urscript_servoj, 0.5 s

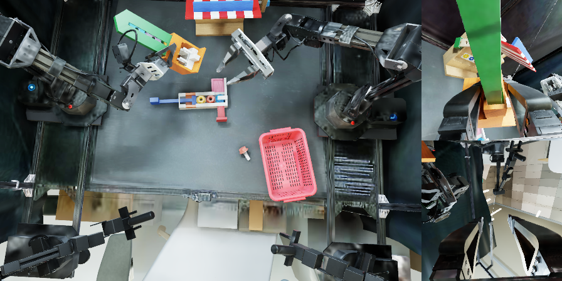R joints -31 -3 32 -88 -69 -119, 8 -42 284, -65 75 -15, -75 -66 -1, 38. L joints -18 -6 49 -88 -79 -4, 112 124 223, 86 -49 -11, -22 -57 79, 28. Camera -311 -21 1048, 18 1 -98, 6 -100 0
servoj([-0.5344, -0.0595, 0.5627, -1.5328, -1.2126, -2.0718]) # right
rq_move(93) # right
servoj([-0.3207, -0.1044, 0.8508, -1.5276, -1.3706, -0.0754]) # left
rq_move(134) # left

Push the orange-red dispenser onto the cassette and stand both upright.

rq_move(91) # right
servoj([-0.1653, -0.0213, 0.8572, -1.5724, -1.2633, 0.4427]) # left
rq_move(191) # left
